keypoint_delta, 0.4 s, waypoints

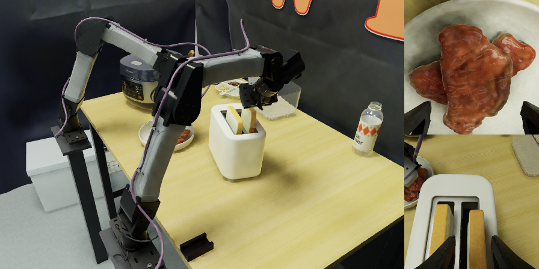R 142 463 911, -18 66 73, 97 0 24, 31. L -115 638 1059, 1 100 0, -31 0 -95, 79. Camera 697, 0 54 84, 100 0 0

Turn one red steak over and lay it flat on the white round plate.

R499485499496504496505505498 L502512500500500494502501502
